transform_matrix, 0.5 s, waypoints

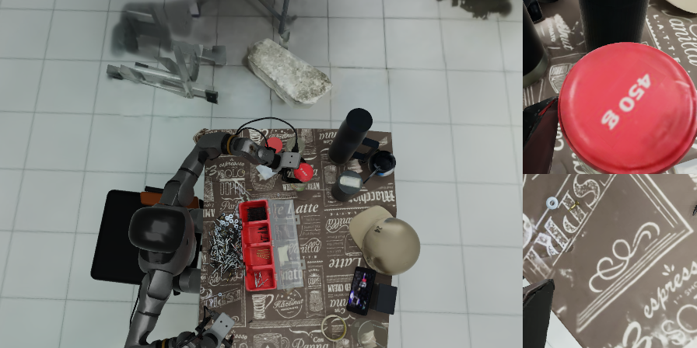R 180 -243 119, 17 30 -94, 85 -53 -1, 82. L 379 278 175, 83 -6 -56, -7 -100 0, 65. Camera 296 -77 1476, -4 25 -97, 99 12 -1
right matrix: 0.500 0.848 0.174 0.180 0.793 -0.530 0.301 -0.243 0.348 -0.012 -0.937 0.119; gripper: 0.082
left matrix: 0.555 -0.073 0.829 0.379 -0.043 -0.997 -0.058 0.278 0.831 -0.004 -0.556 0.175; gripper: 0.065

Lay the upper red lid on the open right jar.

right matrix: 0.499 0.849 0.175 0.180 0.793 -0.529 0.302 -0.242 0.349 -0.012 -0.937 0.120
left matrix: 0.611 -0.093 0.786 0.383 -0.069 -0.996 -0.063 0.278 0.788 -0.016 -0.615 0.141; gripper: 0.055
